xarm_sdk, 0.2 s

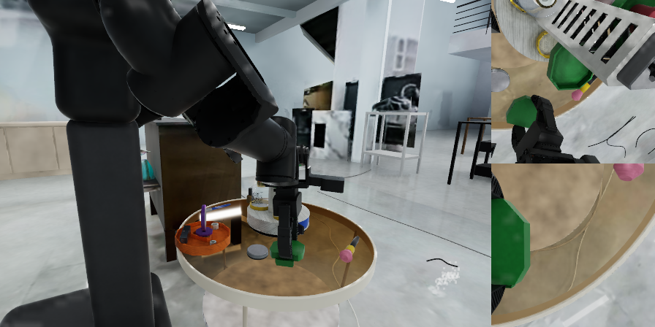R 340 -259 45, 1 -10 -99, -72 -69 7, 76. L 319 -46 233, 40 -60 -69, -37 -80 48, 94. Camera -2 -698 377, 44 87 -21, 89 -45 1
right.set_servo_cartesian([340.5, -258.5, 45.5, 176.2, -4.4, -45.7])
right.set_gripper_position(683)
left.set_servo_cartesian([319.5, -46.4, 232.5, 145.2, -32.7, -4.1])
left.set_gripper_position(850)

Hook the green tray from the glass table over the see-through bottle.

right.set_servo_cartesian([339.5, -250.8, 59.3, 181.7, -8.1, -45.8])
right.set_gripper_position(556)
left.set_servo_cartesian([317.9, -75.0, 234.5, 141.5, -28.0, 0.7])
left.set_gripper_position(846)
